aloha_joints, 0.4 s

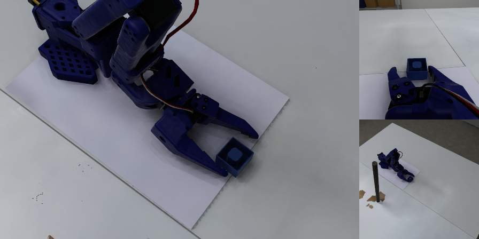R joints 1 36 75 -93 92, 224 3 16, 95 -2 -30, -2 -100 0, 51. Camera 321 -194 531, -30 34 -89, 74 67 0
[0.021, 0.624, 1.301, -1.615, 1.610, 0.45]

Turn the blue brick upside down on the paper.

[0.045, 0.636, 1.293, -1.622, 1.615, 0.50]
